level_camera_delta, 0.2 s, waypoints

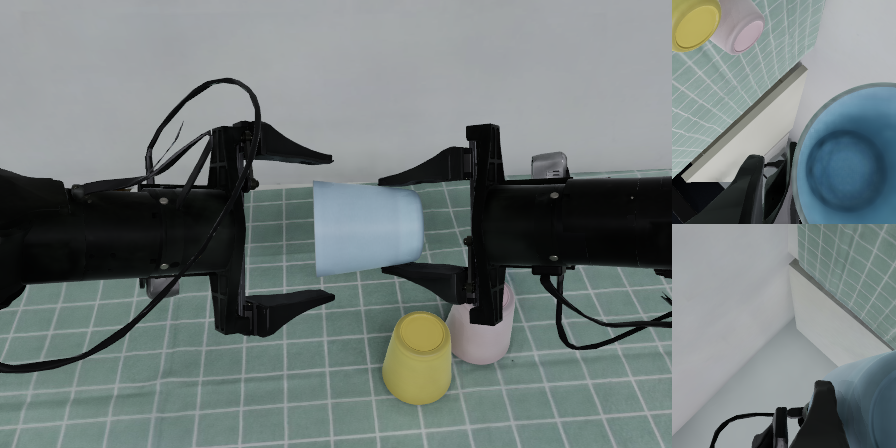R 41 333 303, -84 39 37, 1 70 -71, 60. L -29 323 295, 82 42 40, 1 -70 71, 100. Camera 575, -2 74 68, 100 3 0

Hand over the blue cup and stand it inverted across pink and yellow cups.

R539502495516485477493 L445494481513503519501
